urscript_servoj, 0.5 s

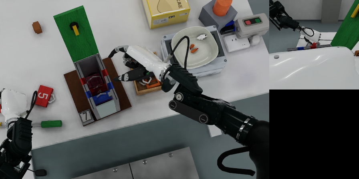R joints 46 -14 24 59 -63 -8 5, 502 -41 201, 3 98 -17, 100 -3 0, 64, tips -27 112 162, -28 192 176, -33 125 126, -53 131 115, -72 137 105. L joints -50 19 2 -48 127 -3 27, 517 310 11, 13 32 -94, 94 -35 1, 47, tips 29 111 194, 30 192 204, 39 130 153, 60 135 147, 81 139 140. Camera 155 -14 1118, 28 -7 -96, -25 -97 0
servoj([0.8096, -0.2441, 0.4248, 1.0343, -1.0958, -0.1351, 0.0788]) # right
rq_move(83) # right
set_thumb([-0.027, 0.112, 0.162]) # right
set_index([-0.028, 0.192, 0.176]) # right
set_middle([-0.033, 0.125, 0.126]) # right
set_ring([-0.053, 0.131, 0.115]) # right
set_little([-0.072, 0.137, 0.105]) # right
servoj([-0.8700, 0.3390, 0.0397, -0.8402, 2.2187, -0.0482, 0.4780]) # left
rq_move(130) # left
set_thumb([0.029, 0.111, 0.194]) # left
set_index([0.030, 0.192, 0.204]) # left
set_middle([0.039, 0.130, 0.153]) # left
set_ring([0.060, 0.135, 0.147]) # left
set_little([0.081, 0.139, 0.140]) # left

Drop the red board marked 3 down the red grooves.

rq_move(71) # right
set_thumb([-0.027, 0.113, 0.162]) # right
servoj([-0.8643, 0.3314, 0.0408, -0.8302, 2.2181, -0.0401, 0.4704]) # left
rq_move(235) # left
set_thumb([0.029, 0.117, 0.194]) # left
set_index([0.031, 0.184, 0.204]) # left
